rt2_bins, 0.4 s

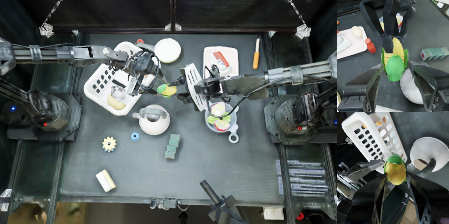R 53 -4 183, 26 67 -69, -69 -37 -62, 30. L 64 35 174, -24 -80 -55, -95 31 -3, 43. Camera -279 -2 925, 32 2 -95, 2 -100 -1

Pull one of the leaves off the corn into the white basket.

0 128 128 128 128 128 128 255 127 128 128 128 128 128 77
